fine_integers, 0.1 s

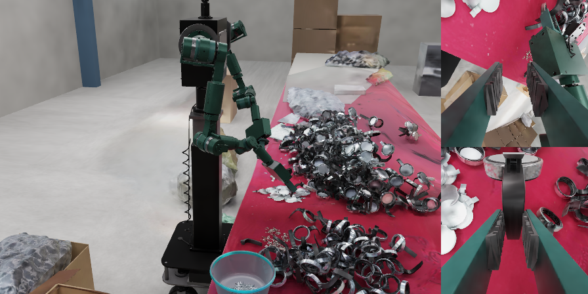R 411 -197 117, 64 10 -76, 38 -90 20, 18. L 258 -70 223, 18 -65 -74, 57 -54 62, 26. Base. Camera 319 -1899 928, -13 93 -34, 99 14 0
41123,-19713,11717,28203,6706,10671,1761,25818,-6991,22292,22592,8124,-694,2578,0,0,0

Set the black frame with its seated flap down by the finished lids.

45191,-19164,10101,29873,4103,9529,0,25804,-6986,22283,22591,8115,-706,2650,-4,-2,5
